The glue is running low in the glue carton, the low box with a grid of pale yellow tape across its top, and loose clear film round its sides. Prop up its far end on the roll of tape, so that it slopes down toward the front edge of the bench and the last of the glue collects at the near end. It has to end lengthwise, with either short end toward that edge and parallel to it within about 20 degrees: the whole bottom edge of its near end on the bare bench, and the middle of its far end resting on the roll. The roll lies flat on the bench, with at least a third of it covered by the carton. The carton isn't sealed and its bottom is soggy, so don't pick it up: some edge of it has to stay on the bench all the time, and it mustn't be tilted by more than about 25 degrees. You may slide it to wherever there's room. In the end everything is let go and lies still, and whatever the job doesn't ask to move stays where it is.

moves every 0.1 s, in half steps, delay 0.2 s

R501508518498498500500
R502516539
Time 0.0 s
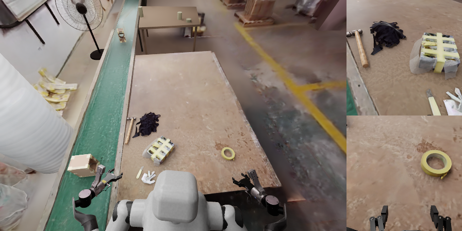C551 R613765330470560574593500537071e599716211 L400767338534556575591499459071e417731220

R501532581494494497490
R500546611491492494490
R499550632491488494486
R498552637488488496492
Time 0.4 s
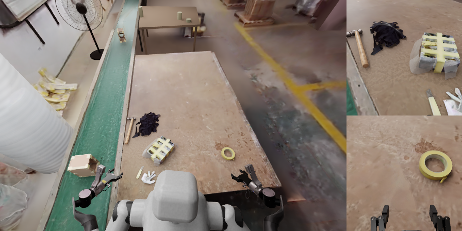C551 R614771341470564571592500539065e607718220 L400767338534556575591499459071e417731220

R502546628491490494490
R504538614493492495493
R503524580494494497494
R503510555
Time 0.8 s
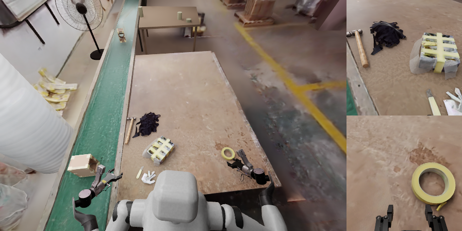C551 R614781363467569564589501545053e622719244 L400767338534556575591499459071e417731220

R500502528
R500500510
hold
hold
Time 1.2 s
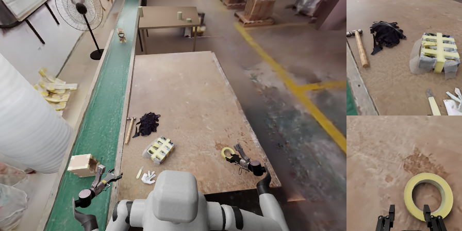C551 R614785375467571562588501547048e626720257 L400767338534556575591499459071e417731220

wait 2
R494514513
R486530526
R478550537
R475562545
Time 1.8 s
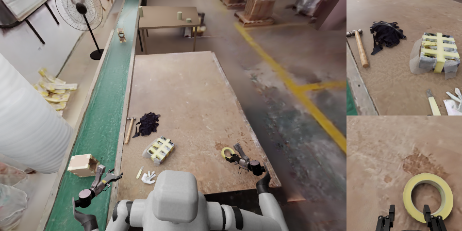C551 R614787376467572561588500547048e625721259 L400767338534556575591499459071e417731220

R480556533
R486542522
R494528511
R495518505
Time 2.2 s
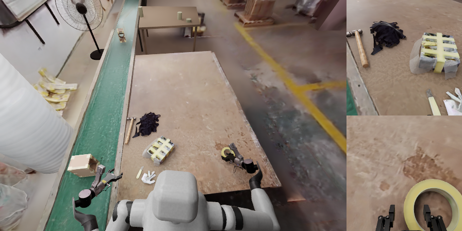C551 R610797382467572561588500547048e621728266 L400767338534556575591499459071e417731220

R497508504500500500460
R498504502500500500460
R498500500500500500463
R498500500500500500479
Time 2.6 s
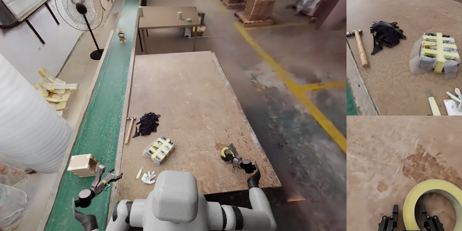C551 R610801384467571562588500547029e620731268 L400767338534556575591499459071e417731220

R498500500500500500479
R500502500500500500479
R498478500
R496456499
R489442504
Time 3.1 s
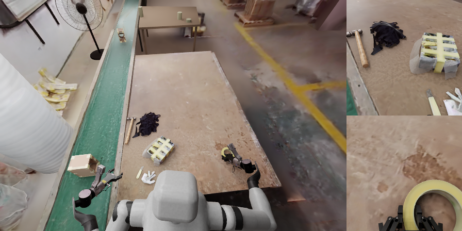C551 R609801384467572561588500547021e620730268 L400767338534556575591499459071e417731220

R481442505
R485464504
R498486502
hold
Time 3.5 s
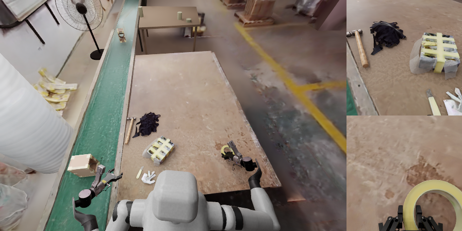C551 R607791384467571562588500547021e622728266 L400767338534556575591499459071e417731220

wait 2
R473500506500498500490
R444500509500494500490
R394498519500490500490
R368498525500488500490
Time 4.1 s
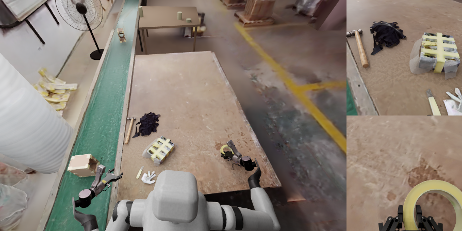C551 R604791385467572561588500548021e621729267 L400767338534556575591499459071e417731220

R349496530502486502490
R353494531504486503490
R351492531504486503490
R354494529502486502490
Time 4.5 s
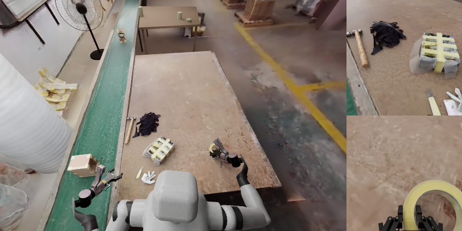C551 R579792389463573558584500554021e615736273 L400767338534556575591499459071e417731220

R352494529502486502490
R352494529502486502490
R352494529502486500490
R354494529502488500490
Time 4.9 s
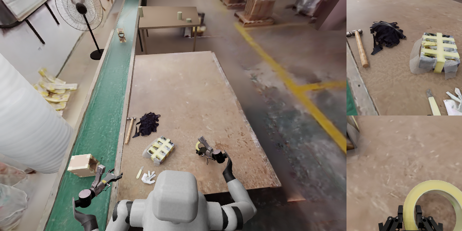C551 R554792393458572555579500561021e606743282 L400767338534556575591499459071e417731220

R379510523502490502490
R408530518502492502490
R454542511
R481542503
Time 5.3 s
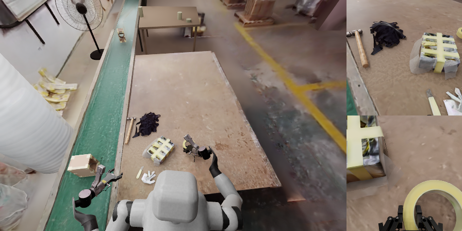C551 R525794399453572551574500567021e591748293 L400767338534556575591499459071e417731220

R500528502
R498518498
R496506499500498500523
R496504499500498500523
